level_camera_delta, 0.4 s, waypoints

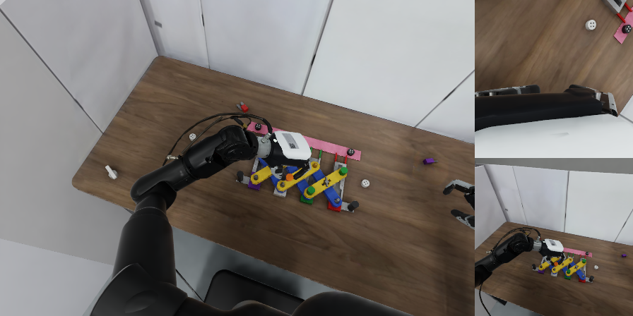R 536 670 207, -25 94 25, -26 -31 91, 38, tips -47 129 170, -44 183 167, -39 122 101, -55 121 97, -76 122 92. L 142 699 288, 5 95 -30, 99 -1 12, 18, tips 28 137 174, 26 173 173, 27 120 107, 46 120 106, 67 124 106. Camera 807, 0 90 44, 100 0 0

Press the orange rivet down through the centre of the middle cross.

R500500500500500500507t500501500i500500500 L541494530462494494482t500500500i500500500
